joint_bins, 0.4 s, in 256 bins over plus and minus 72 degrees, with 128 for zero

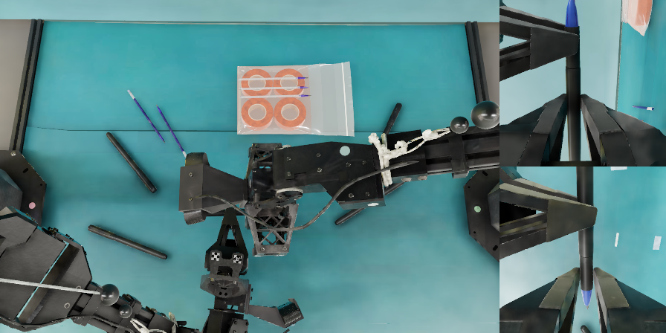R joints 3 17 2 0 63 -1, -20 -7 111, 0 14 -99, 100 5 1, 9. L joints -30 46 -2 74 106 -45, -30 34 103, 99 -11 1, 1 3 -100, 8. Camera -167 7 801, 30 0 -95, 1 -100 0

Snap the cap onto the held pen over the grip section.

125 126 122 128 136 125 109 128 128 128 129 127 128 0
